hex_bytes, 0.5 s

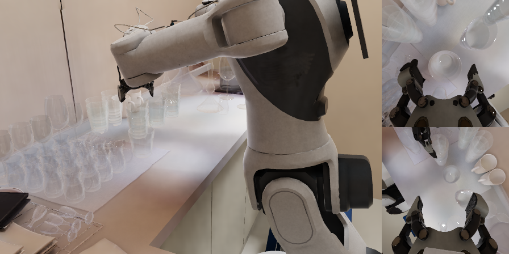R -57 259 1400, -52 76 -38, -60 0 80, 108. L -205 354 1261, -18 86 47, 93 0 37, 108. Camera 509, 0 35 94, 100 1 0

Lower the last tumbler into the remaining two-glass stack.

80080080080080080018C69E7125E17F484683918C
